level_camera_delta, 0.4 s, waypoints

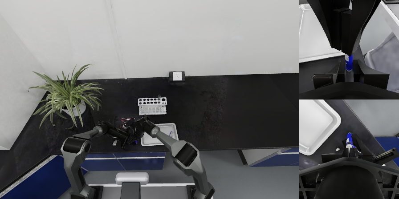R -113 817 356, -29 95 8, -65 -14 -75, 2. L -129 875 351, 74 65 -16, -16 -5 -99, 12. Camera 921, -2 77 63, 100 3 0

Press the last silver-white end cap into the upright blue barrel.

R501511498498500498498 L500500500500500501488
